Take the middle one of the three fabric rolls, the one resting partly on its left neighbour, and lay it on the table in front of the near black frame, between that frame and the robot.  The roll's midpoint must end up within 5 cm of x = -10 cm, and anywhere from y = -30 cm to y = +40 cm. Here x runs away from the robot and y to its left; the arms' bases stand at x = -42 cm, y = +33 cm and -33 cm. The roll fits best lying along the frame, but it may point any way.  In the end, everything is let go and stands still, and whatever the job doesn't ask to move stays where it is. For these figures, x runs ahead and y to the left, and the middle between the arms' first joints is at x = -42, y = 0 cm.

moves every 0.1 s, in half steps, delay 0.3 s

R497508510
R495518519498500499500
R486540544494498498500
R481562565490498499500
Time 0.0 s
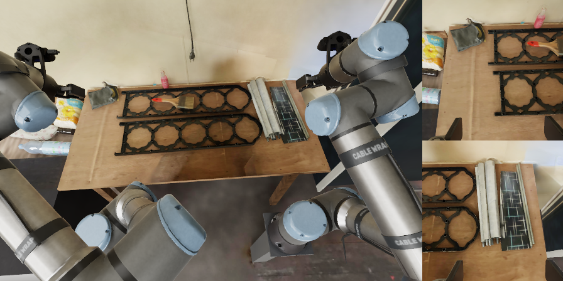C558 R581642389497589546600500506087 L385639378496588548600501506088

R471590594484498498489
R465614617478496498489
R459630634472496497474
R456642646468494498474
R455646649466494497468
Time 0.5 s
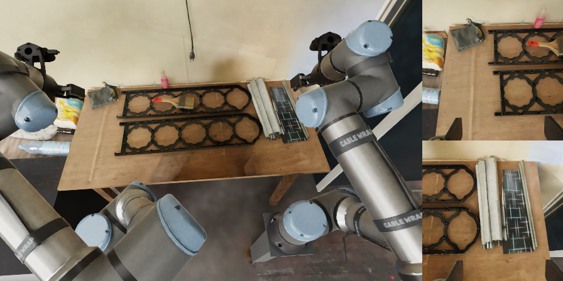C558 R579650398497591542600500507087 L385639378496588548600501506088

R454652651464494497470
R455656649462494496476
R455660649462494496478
R456664644462494496490
R459670640464494497493
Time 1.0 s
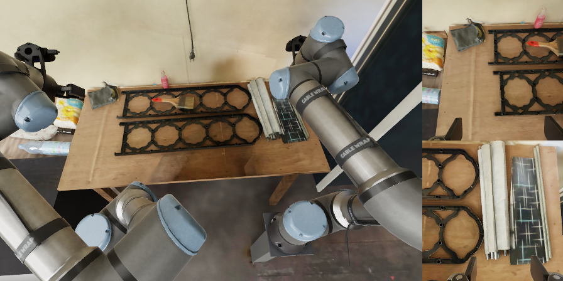C558 R572672420498597525599499510050 L385639378496588548600501506088

R462676631468494498500
R464680623469496498500
R471672604478496498500
R475662587486498498500
R482632561492498500500
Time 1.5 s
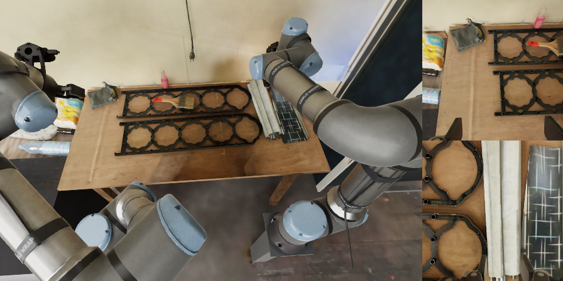C558 R565697441499600506599500513040 L385639378496588548600501506088

R489604543
R493568527
R496540515
R497520510
R498510506
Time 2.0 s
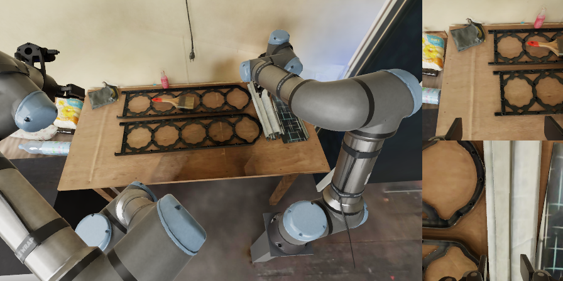C558 R562717451500600500599500514040 L385639378496588548600501506088

R499504504
hold
hold
hold
R501510502
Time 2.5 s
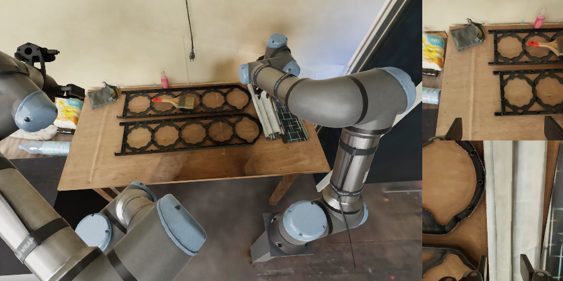C558 R562720452500600500599500515040 L385639378496588548600501506088

R501522502
R499550502
R500576500
R500594500
R501602498
R501590498
R501576498
R501560498
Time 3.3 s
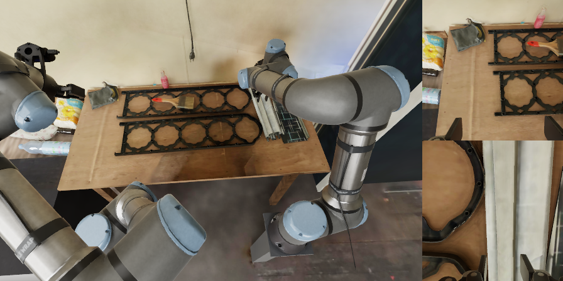C558 R562729453499600500599501514040 L385639378496588548600501506088

R501548498
R505534497500500500460
R511522499500500500460
R511514497498500499460
R509508496
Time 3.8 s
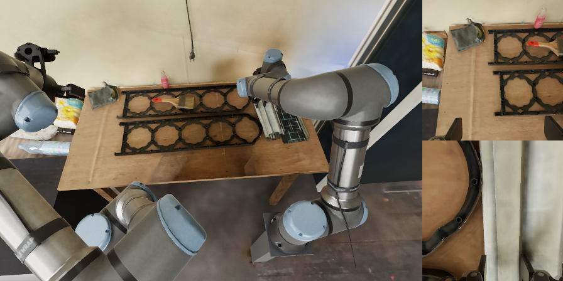C558 R562739453499600500599501514040 L385639378496588548600501506088

R507506498498500499474
R505504497499500498486
R502494499501500498486
R502484499501500498486
R503460497
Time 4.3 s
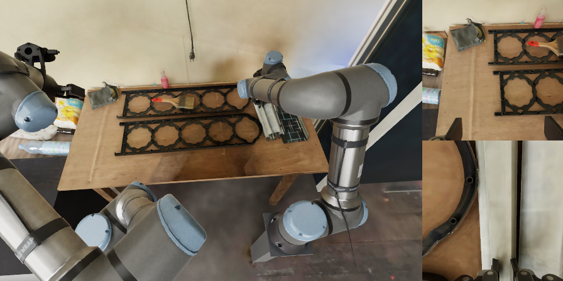C558 R563740453499600500599501515014 L385639378496588548600501506088

R502436494
R502420484
R503414472
R504424470
R504438468
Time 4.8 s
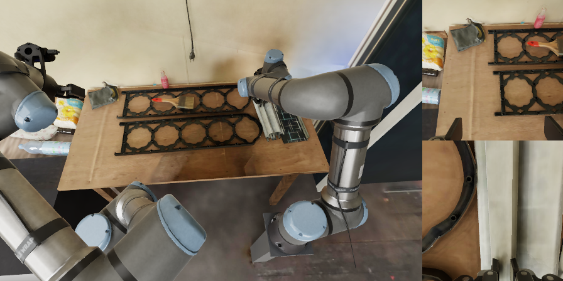C558 R563736452500600500599500514014 L385639378496588548600501506088

R503460474
R503476482
R501488490
R500494494
R499496496
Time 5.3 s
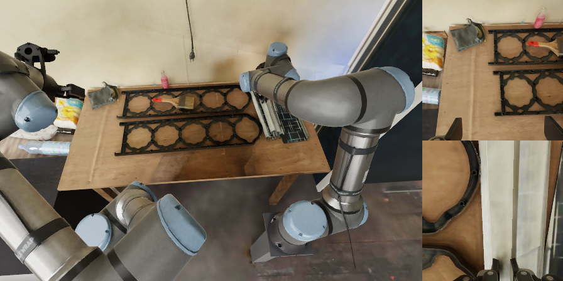C558 R564726449500600500599500514014 L385639378496588548600501506088

hold
hold
hold
hold
hold
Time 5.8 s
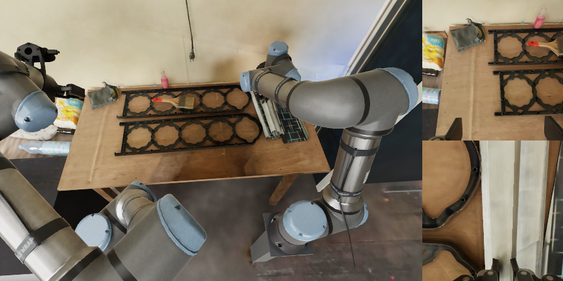C558 R564725448500600500599500515014 L385639378496588548600501506088

R493502488500496500490
R486502476500490500490
R469502444500476500490
R452500415500462500490
R431500377500434500490
R414500347500410500490
R403500324500386500490
R396500312500370500490
R392500302500358500490
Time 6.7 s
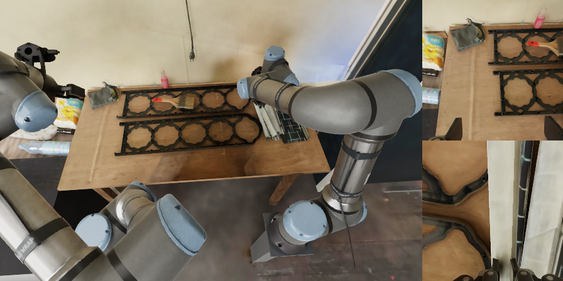C558 R555725433500600500592500539014 L385639378496588548600501506088

R391502300500354500490
R390502298500356500490
R390504298500362500490
R393518300500382500490
R394530303500400500490
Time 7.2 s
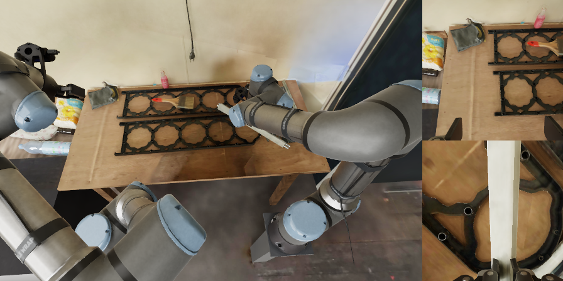C558 R540725407500600500550500587014 L385639378496588548600501506088

R413558335500430500490
R430582366500456500490
R455584412500476500490
R473580445500488500490
R487566472
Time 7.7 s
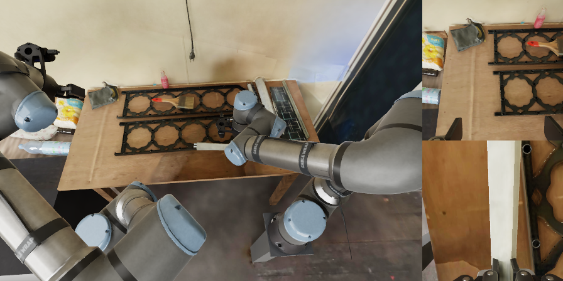C558 R525730379500600500499500600014 L385639378496588548600501506088

R493552486
R498534493
R499522498
R500512500
R500506500
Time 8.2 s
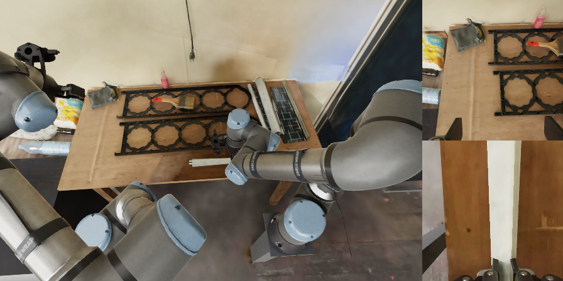C558 R522740372500600500494500600014 L385639378496588548600501506088

hold
hold
R500502500500500500540
R500500500500500500540
R500498500500500500540
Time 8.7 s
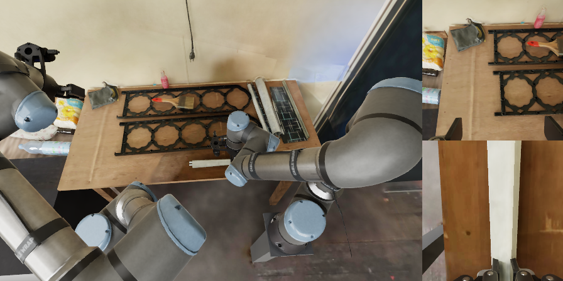C558 R522741372500600500493500600014 L385639378496588548600501506088

R500498500500500500540
R500484500500500500530
R500472500500500500514
R499436502
R498406501
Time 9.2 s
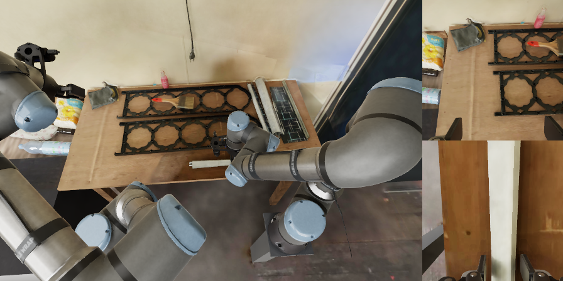C558 R522741372501600500493500600054 L385639378496588548600501506088

R498380501
R498364501
R498378501
R500396500
R500428500
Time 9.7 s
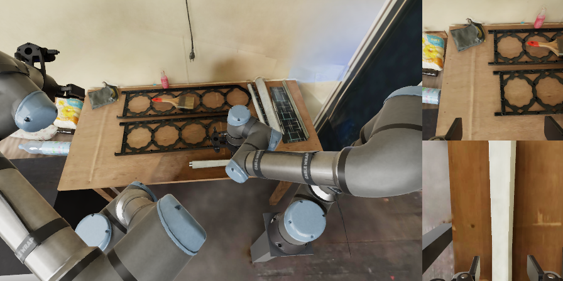C558 R522730372501600500493500600055 L385639378496588548600501506088

R500456500
R500476500
R498488501
R498494501
R498496501
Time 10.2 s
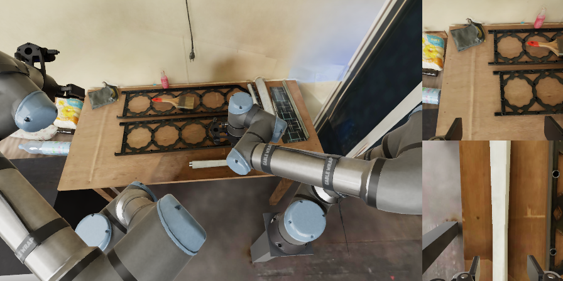C558 R522717372501600500493500600055 L385639378496588548600501506088

R498496501
hold
hold
hold
hold
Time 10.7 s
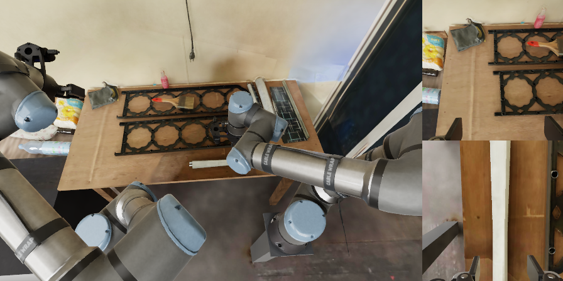C558 R522717372501600500493500600055 L385639378496588548600501506088

hold
hold
hold
hold
hold
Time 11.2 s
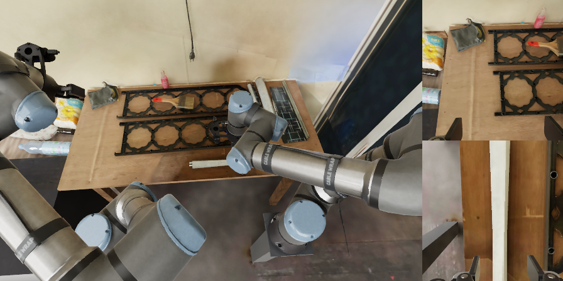C558 R521717372500600500493500600055 L385639378496588548600501506088

hold
hold
hold
hold
hold
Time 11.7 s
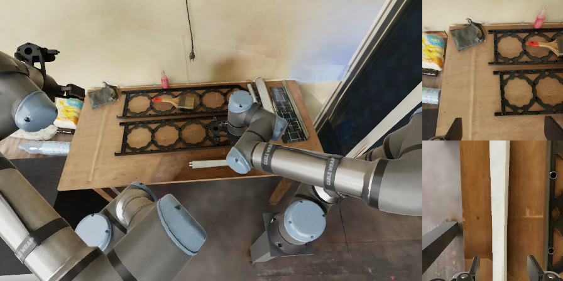C558 R521716372500600500493500600055 L385639378496588548600501506088

done
